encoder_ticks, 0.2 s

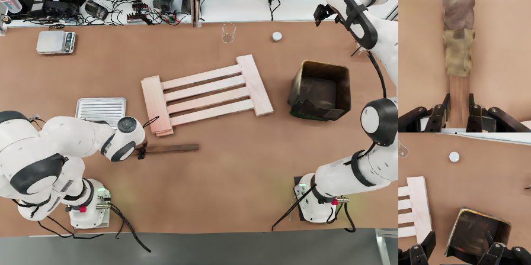R joints 4 3 -2 -93 -2 102 -3, 601 -511 428, 9 -4 -100, 12 -99 5, 74. L joints 53 -4 -107 -168 -11 168 -135, 211 279 24, 1 0 -100, 100 4 1, 28. Camera -144 16 1294, 32 -1 -95, -3 -100 0
2095,2084,2031,988,2022,3204,2013,74,2650,2005,826,137,1921,3961,513,28

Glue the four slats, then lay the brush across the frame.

2112,2021,2047,890,2026,3274,2019,61,2267,1909,1224,152,1729,3846,657,0
